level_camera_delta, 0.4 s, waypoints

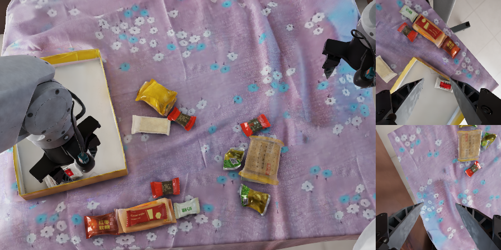R 315 668 370, 0 100 0, -95 0 32, 66. L -213 720 207, 5 99 -12, -64 -6 -77, 52. Camera 825, 0 93 38, 100 0 0

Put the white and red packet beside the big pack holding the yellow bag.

R500500500500500500499 L438501520496536496501
